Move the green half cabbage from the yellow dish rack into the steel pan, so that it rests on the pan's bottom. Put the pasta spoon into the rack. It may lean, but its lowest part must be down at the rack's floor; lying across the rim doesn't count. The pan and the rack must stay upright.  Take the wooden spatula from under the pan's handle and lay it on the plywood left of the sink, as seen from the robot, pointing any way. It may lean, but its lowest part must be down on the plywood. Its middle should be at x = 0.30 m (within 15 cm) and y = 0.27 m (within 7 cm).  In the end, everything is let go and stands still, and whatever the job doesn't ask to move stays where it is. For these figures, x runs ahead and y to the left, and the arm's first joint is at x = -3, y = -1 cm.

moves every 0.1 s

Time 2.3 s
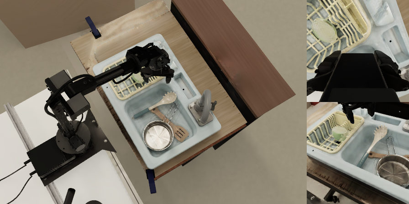C572 R506729342503600496400503506056

R489505504501498501500
R477510510501495501500
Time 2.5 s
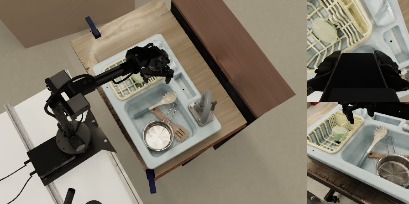C572 R504730342502600496400503506056

R473510512501494501500
R474507514502493501500
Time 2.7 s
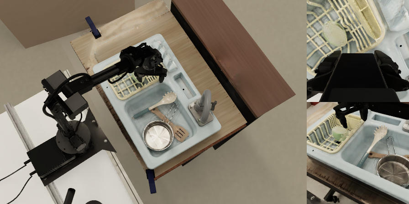C572 R499732344501600496400501503056

R479505512502494501500
R483504510501495501500
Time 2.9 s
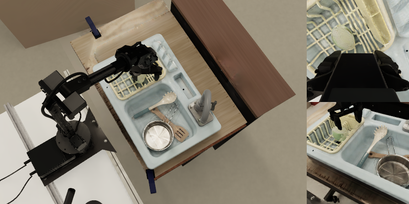C572 R496733346500600497400500501056

R487503508501496501500
R489503506501496500500
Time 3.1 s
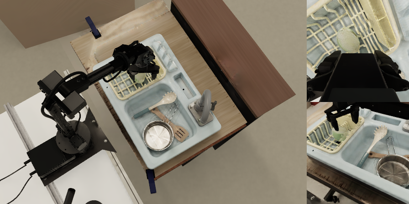C572 R494734347500600497400500499056

R490504505501497500500
R490504506502497500500
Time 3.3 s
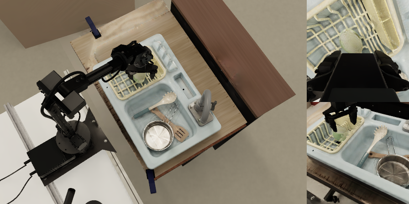C572 R492735347500600498400500499056

R490504505501497500500
R491504505501497500500
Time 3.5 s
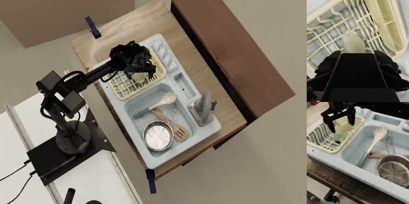C572 R491735348499600498400499498056

R491503506501496500500
R494502504501497500500
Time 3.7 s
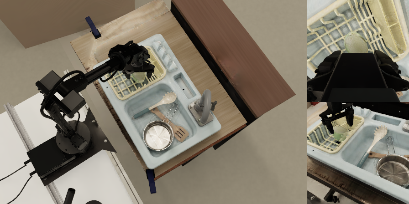C572 R490736348499600498400499497056

R496501503
R497500503
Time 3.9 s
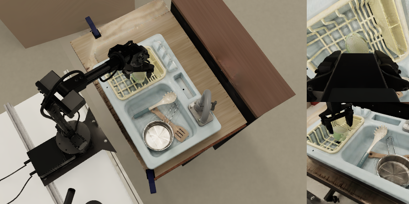C572 R490736348499600498400499497056

R497500503
R497500502
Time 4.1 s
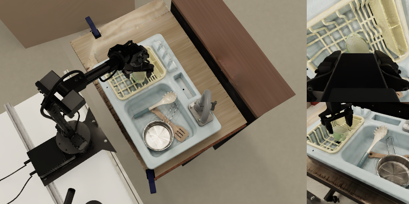C572 R490736349499600499400499496056

R498500502
hold
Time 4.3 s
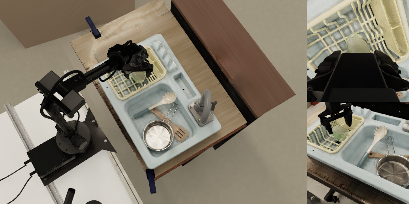C572 R489736349499600499400499496056

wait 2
R500507500
R500513499
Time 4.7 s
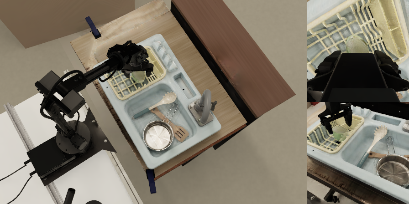C572 R490737349501600501400501496056

R499514498
R500512498
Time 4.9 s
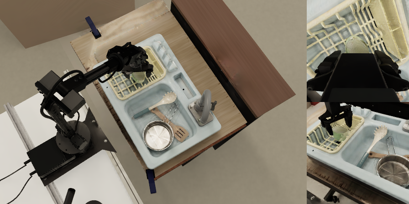C572 R490738349502600502400502496056

R500511499
R499512498
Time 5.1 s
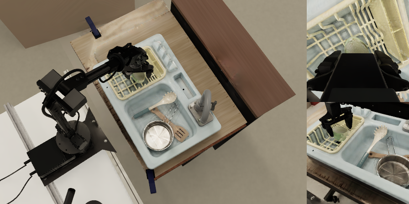C572 R490740350502600502400502496056

R499511498
R499511498
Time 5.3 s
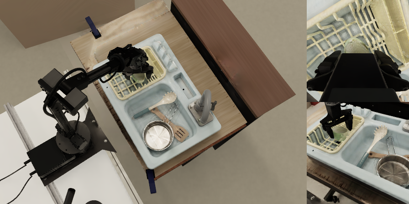C572 R490741350502600502400502496056

R499509499
R499507498498500501471
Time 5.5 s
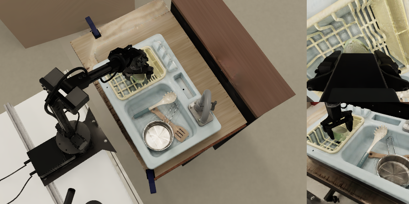C572 R490742350502600502400502496056

R499505498499500501471
R499504499499500501483
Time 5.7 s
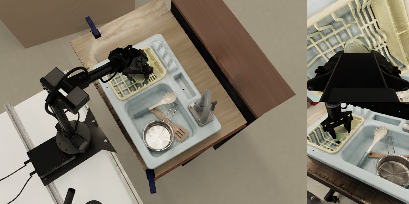C572 R490743350501600501400501496043

R499503498499500501485
R499503498499500501485
R500503499499500501485
R499503499
R499502499
R500502499
R500502499
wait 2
R501486500
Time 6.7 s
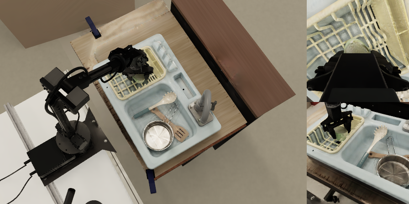C572 R490743350501600501400501496043

R503471501
R505457496
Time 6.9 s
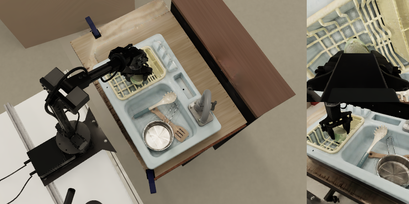C572 R488742348497600497400497496043

R509449492502500498490
R508463495503500496490
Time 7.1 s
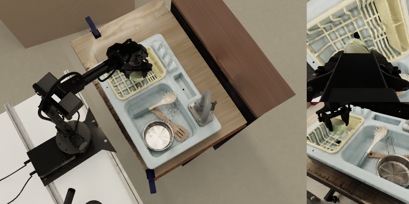C572 R488732347497600497400497494043

R507482498503501496490
R504492499
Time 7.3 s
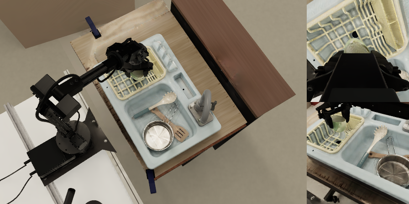C572 R489731347498600498400497495043

R503492499
R503492498
R504493499
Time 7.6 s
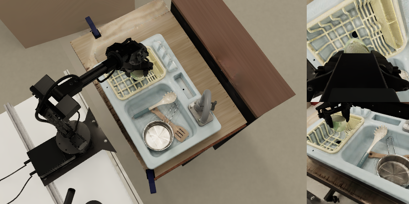C572 R489730347498600499400498495043

R503494499
R501496500
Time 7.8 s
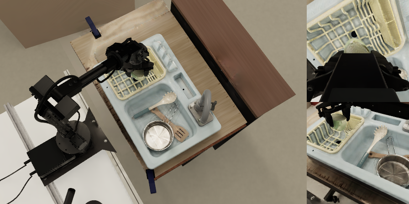C572 R489729347499600499400499495043

R501497500
hold
